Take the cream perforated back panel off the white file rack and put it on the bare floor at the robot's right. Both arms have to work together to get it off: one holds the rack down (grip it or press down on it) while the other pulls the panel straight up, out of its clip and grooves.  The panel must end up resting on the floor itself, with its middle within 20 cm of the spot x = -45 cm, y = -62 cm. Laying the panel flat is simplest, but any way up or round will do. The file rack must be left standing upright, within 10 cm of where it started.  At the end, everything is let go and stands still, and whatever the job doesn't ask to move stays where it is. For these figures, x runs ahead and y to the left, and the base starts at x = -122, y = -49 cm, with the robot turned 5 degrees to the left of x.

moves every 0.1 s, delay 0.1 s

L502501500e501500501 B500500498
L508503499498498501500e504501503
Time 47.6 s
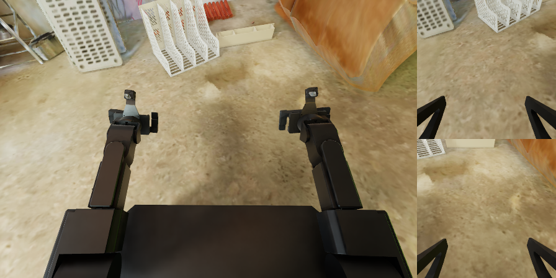C561 R575628351508556582599488498099e580603233 L437629351489556582598517502099e433603235

L518505499496497502500e508502506
L534505499494497502500e514503511
L545501500494496501500e519503515
L552495501495496501500e522503518
L557491498496495500500e525502519
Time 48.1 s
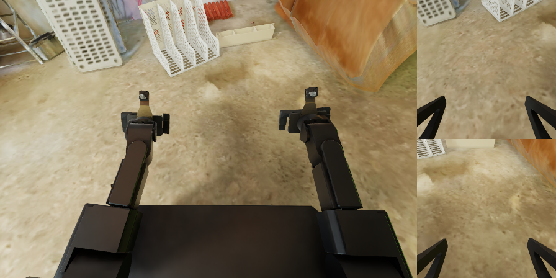C561 R575628351508556582599488498099e580603233 L449632349477564573597522511099e439603239

L562487495498494499500e527502520
L567482492499494498500e529501521
L568478489499495496500e530499521
L568474487501495495500e530498521
L565472485503495494500e529497519
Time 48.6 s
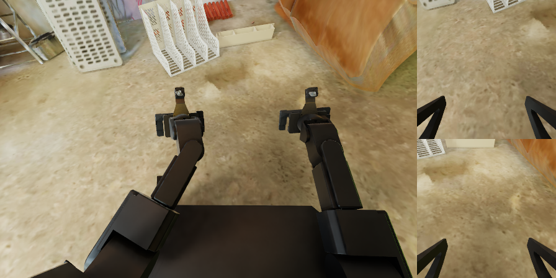C561 R575628351508556582599488498099e580603233 L475626342469569566595519525099e450604247

L564474483503497492500e528496518
L557475482503498491500e525496516
L549476484503499492500e522495514
L541478487504499492500e519495512
L533483491504500493500e516496509
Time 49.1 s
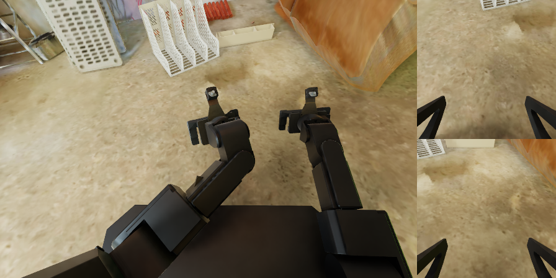C561 R575628351508556582599488498099e580603233 L502616331474571565594503534099e462602254

L521488495503501497500e510497506
L509492499e505498504
L504494502
L503495502
L503495502
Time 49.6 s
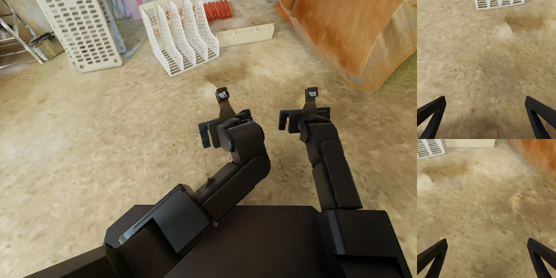C561 R575628351508556582599488498099e580603233 L507614329476571566594500534099e465601255

L503495502
L503496501
L502498500
hold
hold
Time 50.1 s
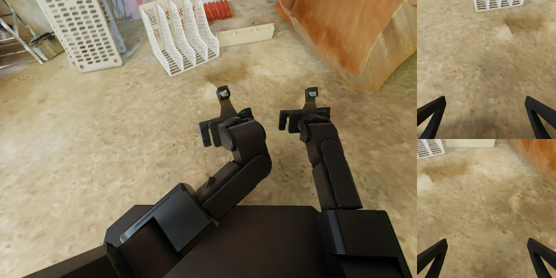C561 R575628351508556582599488498099e581603234 L507613330476570567594500533099e466601256

hold
R496498502497494497460 L500500500500500500460
R492496504494487494460 L500500500500500500460
R494491507495484491461 L500500500500500500461
R494484511496485492481 L500500500500500500481
R491485511496485493500
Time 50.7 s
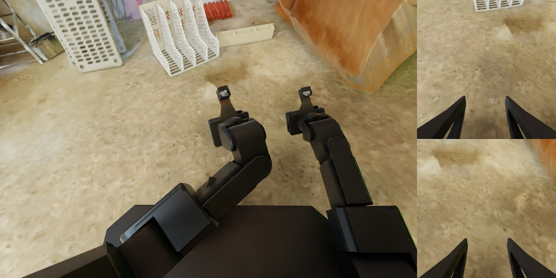C561 R573629350500564577597480517047e586601236 L507613330476570567594500533047e466601256

R489485510496484493500 Le504501495
R490487510495484492500 Le504502495
R492487510495485492500 L498502498
R491489510495485493500 L496504498
R493493508494485492500 L496505498
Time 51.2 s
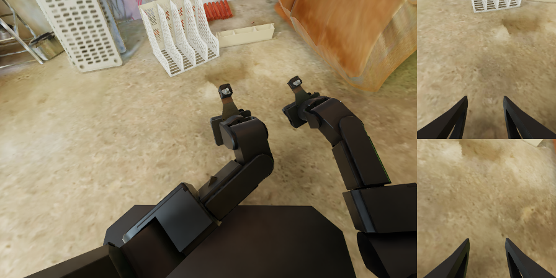C561 R567624353488573568584472546044e596595246 L509611330477570568595499533044e467601256

R494495507493485492500 L497505498
R494494508494485492500 L498504498
R495493509494486492500 L498502499
R494494508493486492500
R494494509493485492500
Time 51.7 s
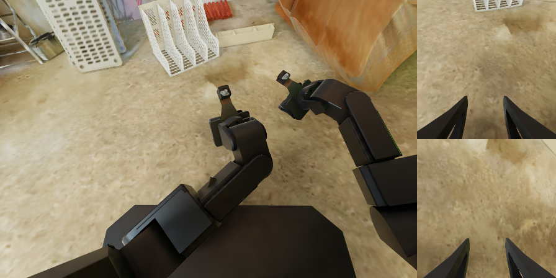C561 R562621355481582554563468570044e602587258 L508612330477570567594500533044e467601255

R494494509493485492500
R497494509493486492500
R496495508493486492500
R496495508493487492500
R495495508493487492500
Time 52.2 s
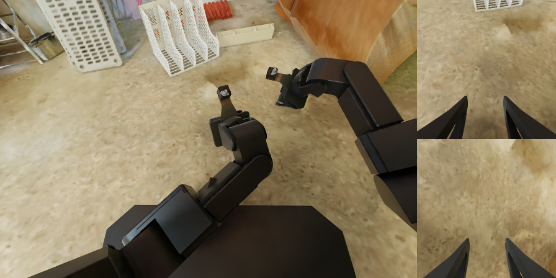C561 R558618357480591537536471589044e603578273 L508612330477570567594500533044e467601255

R493494508493486492500
R489494508493485493500
R487494508493485493500
R489494507492486493500
R490494507492486493500
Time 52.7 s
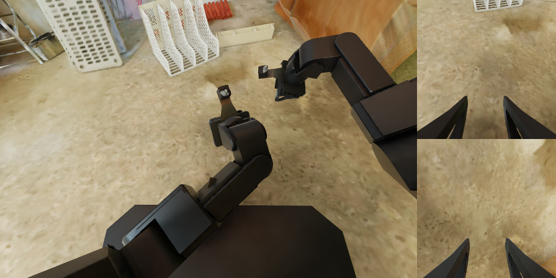C561 R554615360487597519503481598044e599566288 L508612330477570567594500533044e467601255

R490494508493486493500
R491494508494487493500e486464530
R493495506494490493500e487464527
R500496505495491492500
R496497505495491495500
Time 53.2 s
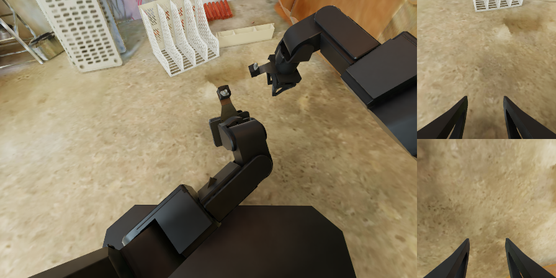C561 R551613362493600507481492598044e593553300 L508612330477570567594500533044e467601255

R494497504496491494500
R493493506496491494500e480465521
R496494506498494495500e487467517
R507495507501498493500
R503500501
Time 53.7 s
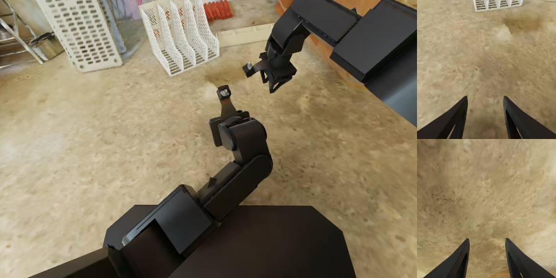C561 R548611363500600501467499594044e585541308 L508612330477570567594500533044e467601255

R503502499
R503502500
R502502500
R503501500
hold
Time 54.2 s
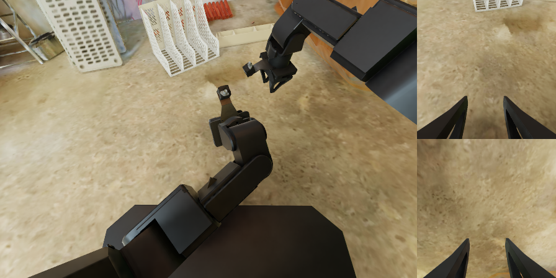C561 R549611363501600500467500594044e585541309 L508612330477570567594500533044e467601255

hold
B505501501
B510502502
B514504502
B518505502
B520506503
B520506503
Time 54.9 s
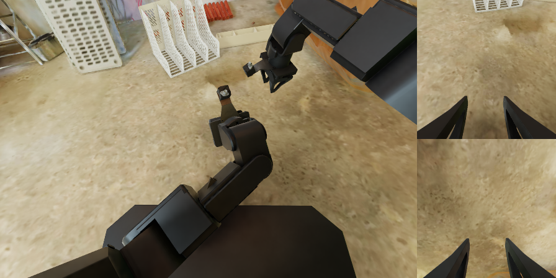C561 R548611363501600500467500594044e585541308 L508612330477570567594500533044e467601255

B520505503
B520505503
B520505503
B520506503
B520506502
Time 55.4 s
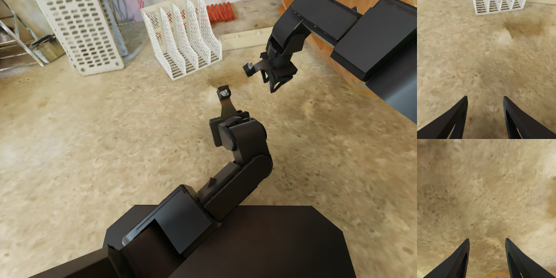C561 R549611363501600500467500595044e585541308 L508612330477570567594500533044e467601255

B520506503
B521506503
B521505503
B521505503
B520505503
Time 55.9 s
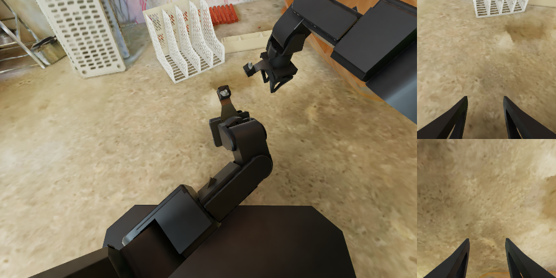C561 R549611363501600500467500595044e585541308 L508612330477570567594500533044e467601254

B520506503
B520506503
B520506502
B520506503
B520506503
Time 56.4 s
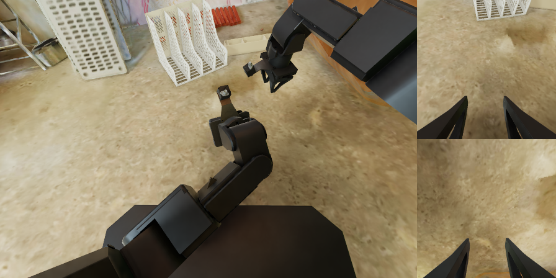C561 R549611363501600500467500595044e585541308 L508612330477570567594500533044e467601254

B520505503
B520505503
B520505503
B520506503
B520506503
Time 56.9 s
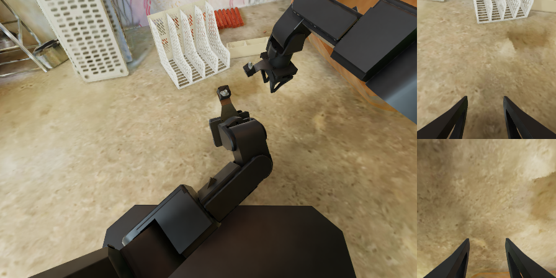C561 R549611363501600500467500595044e585541308 L508612330477570567594500533044e467601255

B520506503
B520506503
B520505503
B521505502
B521505502
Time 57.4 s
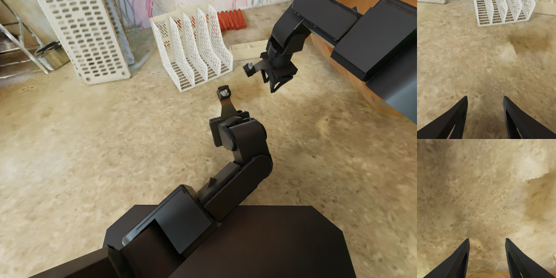C561 R549611363501600500467500595044e585541308 L508612330477570567594500533044e467601255

B521505503
B520506503
B520506503
B520506503
B520506503
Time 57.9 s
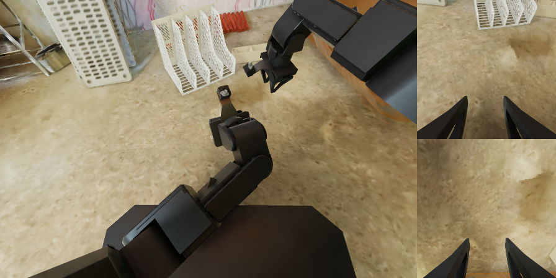C561 R549611363501600500467500595044e585541308 L508612330477570567594500533044e467601255

B520505503
B520505503
B520505503
B520506503
B520506502
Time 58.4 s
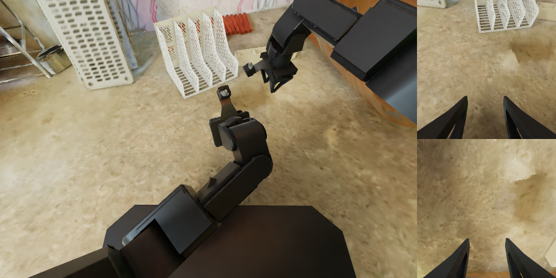C561 R549611363501600500467500595044e585541308 L508612330477570567594500533044e467601255

B520506502
B520506503
B520505503
B520505503
B521505503
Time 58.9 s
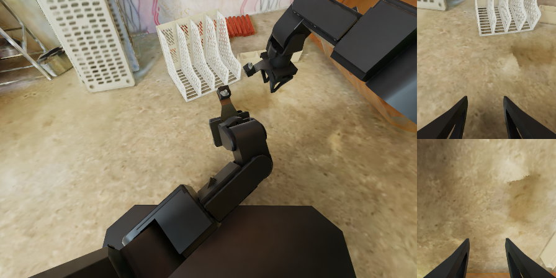C561 R549611363501600500467500595044e585541308 L508612330477570567594500533044e467601255

B521505503
B521506503
B520506503
B520506503
B520506503
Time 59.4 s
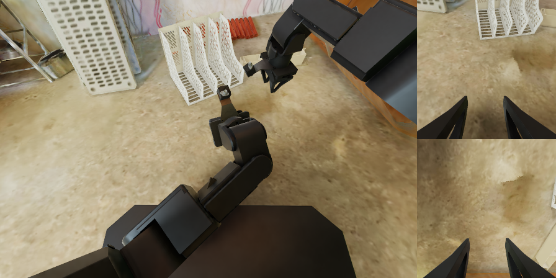C561 R549611363501600500467500595044e585541308 L508612330477570567594500533044e467601255

B520505503
B520505503
B520505503
B520505502
B520506502
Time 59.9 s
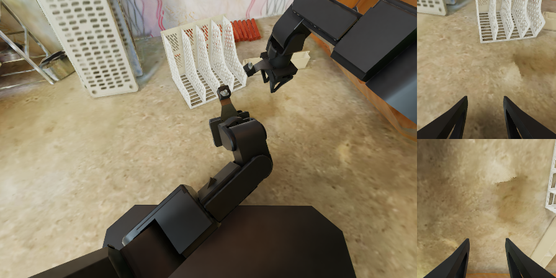C561 R549611363501600500467500595044e585541308 L508612330477570567594500533044e467601254

B520506503
B520506503
B520506503
B520505503
B520505503
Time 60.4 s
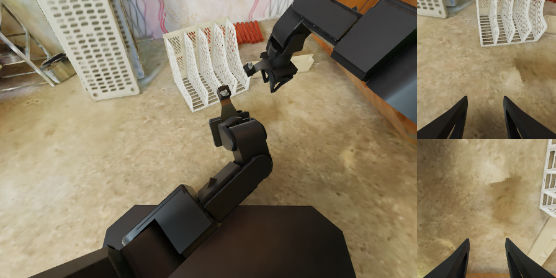C561 R549611363501600500467500595044e585541308 L508612330477570567594500533044e467601255

B521505503
B521505503
B521506503
B520506503
B520506503
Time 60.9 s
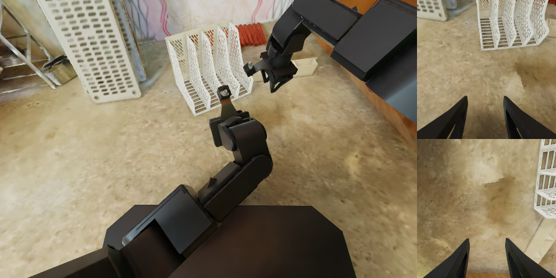C561 R549611363501600500467500595044e585541308 L508612330477570567594500533044e467601254

B520505503
B520505502
B520505502
B520505503
B520506503
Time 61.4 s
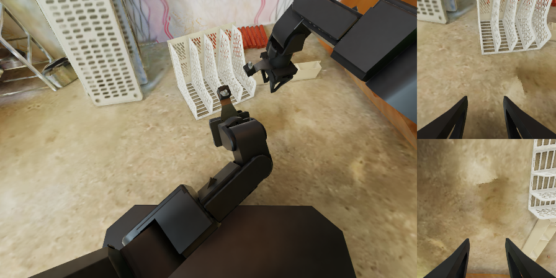C561 R549611363501600500467500595044e585541308 L508612330477570567594500533044e467601254

B520506503
B520506503
B521506503
B521505503
B521505503
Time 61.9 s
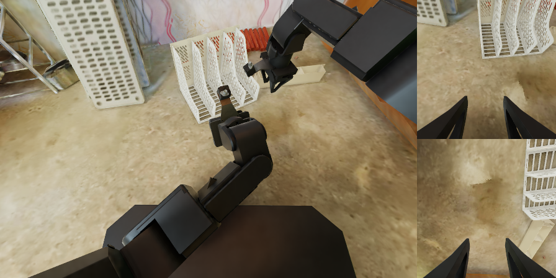C561 R549611363501600500467500595044e585541308 L508612330477570567594500533044e467601254

B520505503
B520505502
B520506502
B520506503
B520506503
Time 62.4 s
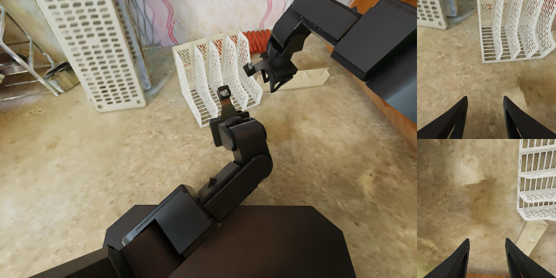C561 R549611363501600500467500595044e585541308 L508612330477570567594500533044e467601254

B520505503
B520505503
B520505503
B520505503
B520506503
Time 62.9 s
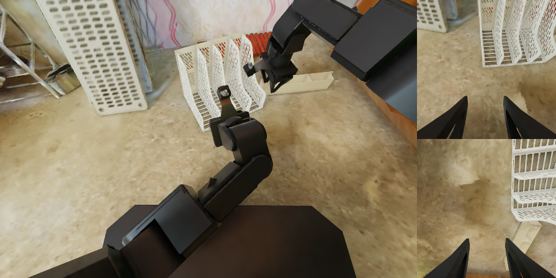C561 R549611363501600500467500595044e585541308 L508612330477570567594500533044e467601255

B521506503
B521506503
B521505503
B520505502
B520505502
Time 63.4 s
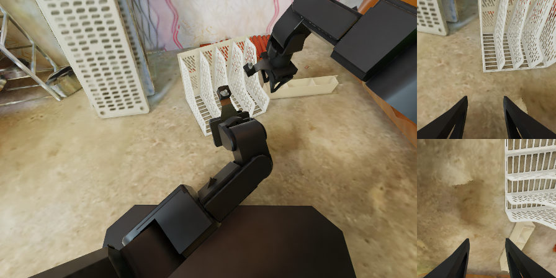C561 R549611363501600500467500595044e585541308 L508612330477570567594500533044e467601254

B520505503
B520505503
B520505503
B520506503
B520506503
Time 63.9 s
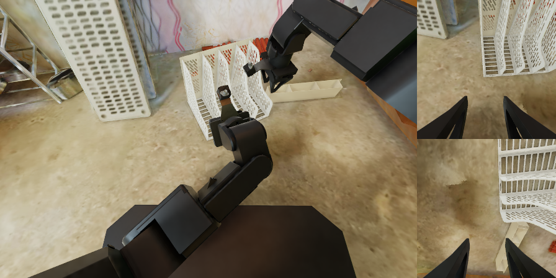C561 R549611363501600500467500595044e585541308 L508612330477570567594500533044e467601255

B520506503
B520505503
B521505503
B521505503
B521505502
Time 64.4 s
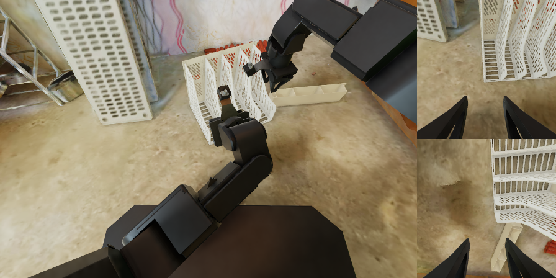C561 R549611363501600500467500595044e585541308 L508612330477570567594500533044e467601254

B520506502
B520506503
B520506503
B520505503
B520505503
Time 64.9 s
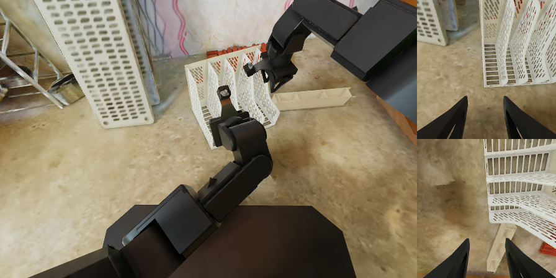C561 R549611363501600500467500595044e585541308 L508612330477570567594500533044e467601254

B520505503
B520505503
B520505503
B520505503
B520506503
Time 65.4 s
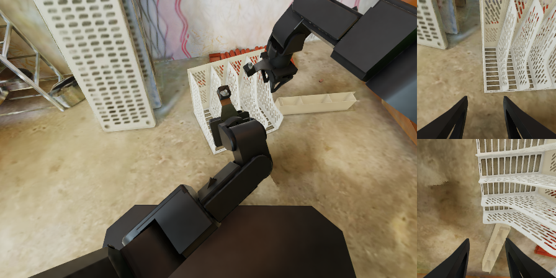C561 R549611363501600500467500595044e585541308 L508612330477570567594500533044e467601255

B521506503
B521506502
B521505502
B521505503
B520505503
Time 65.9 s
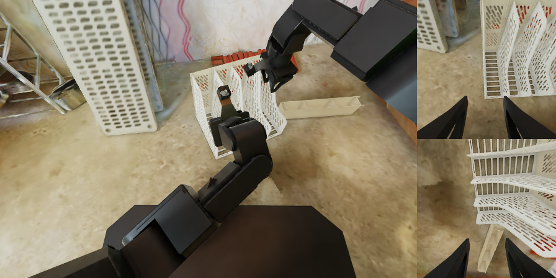C561 R549611363501600500467500595044e585541308 L508612330477570567594500533044e467601254

B520505503
B520505503
B520505503
B520506503
B520506503
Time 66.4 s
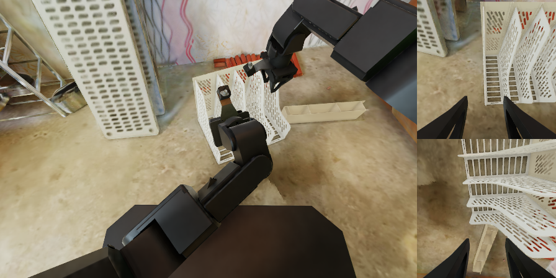C561 R549611363501600500467500595044e585541308 L508612330477570567594500533044e467601254

B520506503
B520505503
B520505503
B520505502
B520505502
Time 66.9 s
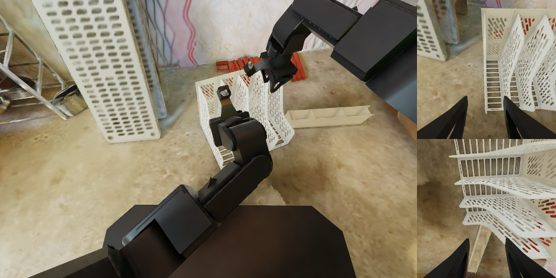C561 R549611363501600500467500595044e585541308 L508612330477570567594500533044e467601255

B520505503
B521505503
B521505503
B521506503
B520506503
